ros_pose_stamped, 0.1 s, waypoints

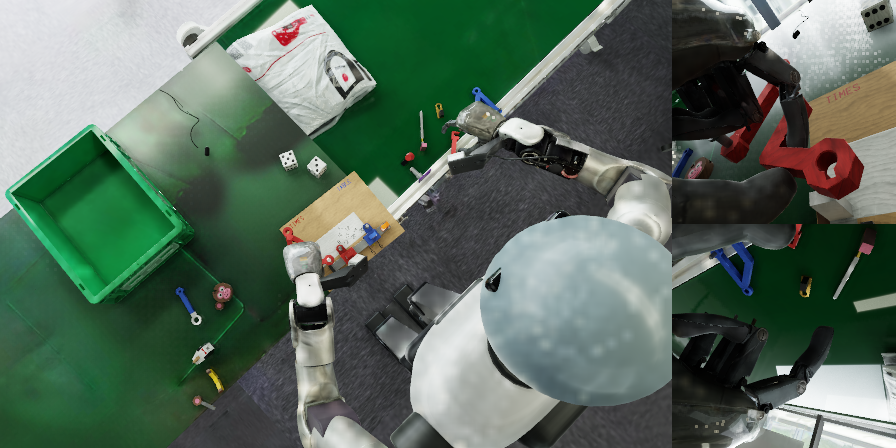R 349 -343 129, 18 17 -97, 98 -1 18, 55, tips 96 90 104, 39 161 136, 15 103 70, -4 109 76, -20 105 68. L 362 130 95, 1 3 -100, -88 48 1, 12, tips 91 -112 95, 40 -132 129, 15 -101 70, -3 -112 70, -17 -107 70. Camera 246 168 1236, 14 -12 -98, -68 -73 -1
right_pose: {position: {x: 0.3493, y: -0.3429, z: 0.1293}, orientation: {x: 0.701, y: 0.702, z: 0.125, w: 0.003}}
right_gripper: {position: 0.0550}
right_thumb: {thumb_x: 0.0957, thumb_y: 0.0897, thumb_z: 0.1043}
right_index: {index_x: 0.0395, index_y: 0.1607, index_z: 0.1363}
right_middle: {middle_x: 0.0149, middle_y: 0.1035, middle_z: 0.0699}
right_ring: {ring_x: -0.0036, ring_y: 0.1090, ring_z: 0.0763}
right_little: {little_x: -0.0196, little_y: 0.1047, little_z: 0.0683}
left_pose: {position: {x: 0.3616, y: 0.1300, z: 0.0945}, orientation: {x: -0.510, y: 0.860, z: 0.011, w: 0.010}}
left_gripper: {position: 0.0120}
left_thumb: {thumb_x: 0.0910, thumb_y: -0.1116, thumb_z: 0.0948}
left_index: {index_x: 0.0398, index_y: -0.1316, index_z: 0.1290}
left_middle: {middle_x: 0.0152, middle_y: -0.1015, middle_z: 0.0699}
left_ring: {ring_x: -0.0027, ring_y: -0.1119, ring_z: 0.0701}
left_little: {little_x: -0.0171, little_y: -0.1069, little_z: 0.0700}

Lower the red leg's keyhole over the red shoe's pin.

right_pose: {position: {x: 0.3494, y: -0.3428, z: 0.1294}, orientation: {x: 0.702, y: 0.701, z: 0.125, w: 0.002}}
right_gripper: {position: 0.0586}
right_thumb: {thumb_x: 0.0955, thumb_y: 0.0904, thumb_z: 0.1044}
right_index: {index_x: 0.0395, index_y: 0.1594, index_z: 0.1363}
left_pose: {position: {x: 0.3706, y: 0.0831, z: 0.0773}, orientation: {x: -0.465, y: 0.885, z: 0.006, w: 0.007}}
left_gripper: {position: 0.0000}
left_thumb: {thumb_x: 0.0912, thumb_y: -0.1112, thumb_z: 0.0949}
left_index: {index_x: 0.0398, index_y: -0.1321, index_z: 0.1293}
left_middle: {middle_x: 0.0152, middle_y: -0.1015, middle_z: 0.0700}
